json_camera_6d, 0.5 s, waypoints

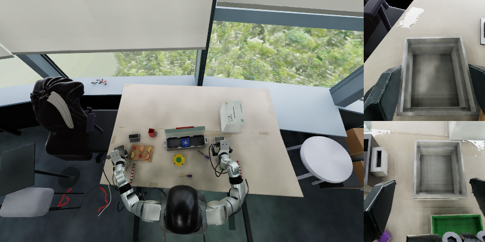R 236 157 1004, -2 -40 92, 100 -3 1, 81. L -399 204 1035, -31 -50 81, 93 -34 15, 65. Camera 1050, -1 -43 -90
{"right": {"position": [0.236, 0.157, 1.004], "rotation": [-0.026, -0.916, -0.399, 0.999, -0.031, 0.008], "gripper": 0.081}, "left": {"position": [-0.399, 0.204, 1.035], "rotation": [-0.199, -0.796, -0.571, 0.930, -0.337, 0.145], "gripper": 0.065}}

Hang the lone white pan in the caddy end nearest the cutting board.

{"right": {"position": [0.245, 0.156, 1.002], "rotation": [-0.008, -0.916, -0.400, 1.000, -0.007, -0.003], "gripper": 0.082}, "left": {"position": [-0.398, 0.190, 1.007], "rotation": [-0.197, -0.795, -0.573, 0.931, -0.336, 0.146], "gripper": 0.057}}
